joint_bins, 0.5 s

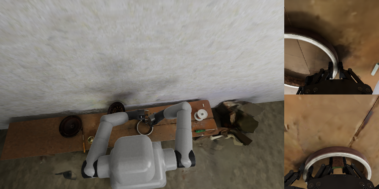R joints 76 16 -142 -83 -141 -23 -19, 297 -114 18, -4 8 -100, -91 -41 0, 17. L joints -63 -9 127 -50 124 -37 23, 352 -69 19, -1 -14 -99, 100 -6 0, 11. Camera 43 -36 1393, 39 -3 -92, -10 -100 -1

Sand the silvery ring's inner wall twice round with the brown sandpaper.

129 129 127 128 127 130 127 0 132 128 120 131 139 123 134 0
